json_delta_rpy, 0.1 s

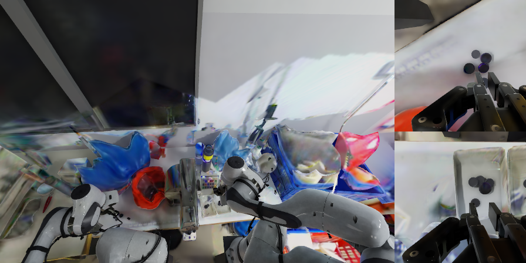R 252 -145 159, -6 0 -100, -13 99 1, 22. L 176 475 84, 0 1 -100, 38 92 1, 14. Camera -52 35 1065, 65 -3 -76, 0 -100 3

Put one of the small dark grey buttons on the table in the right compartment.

{"right": {"position": {"x": -0.2, "y": -0.1, "z": 12.2}, "grip": 0.26}, "left": {"position": {"x": -1.6, "y": -0.4, "z": -2.9}, "rotation": {"roll": -0.2, "pitch": 0.1, "yaw": 0.1}, "grip": 0.00}}
